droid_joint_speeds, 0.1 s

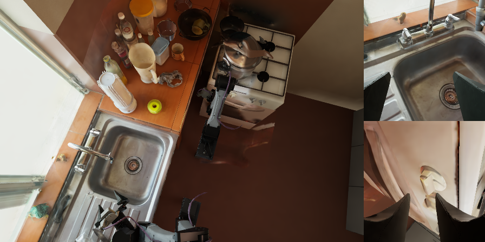R joints -87 143 23 82 0 -76, -17 -578 -160, 3 -78 -62, -21 -61 76, 34. L joints 16 76 30 43 46 2, 378 216 151, 87 -49 -5, -49 -87 2, 87. Camera 84 23 1116, 8 -26 -96, -96 -29 0

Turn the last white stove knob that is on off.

[0.01, -0.02, 0.02, -0.08, 0.00, -0.11, 0.62, 0.00, 0.00, 0.00, 0.00, 0.00, 0.00, 0.00]
